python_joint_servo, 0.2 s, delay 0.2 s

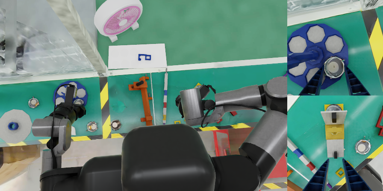R joints -67 -62 95 -129 133 -75 -130, 239 -198 73, 12 -12 -98, -69 -72 0, 30. L joints 13 24 2 -118 -152 -69 -83, 301 298 25, 44 -8 -89, -19 -98 0, 44. Camera 129 3 1147, 17 -1 -99, -8 -100 0
right.servo_j([-1.169, -1.081, 1.651, -2.258, 2.319, -1.314, -2.277])
right.gripper.move(0.030)
left.servo_j([0.233, 0.415, 0.026, -2.053, -2.659, -1.206, -1.442])
left.gripper.move(0.044)

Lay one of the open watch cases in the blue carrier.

left.servo_j([0.215, 0.433, 0.016, -2.038, -2.645, -1.202, -1.454])
left.gripper.move(0.059)
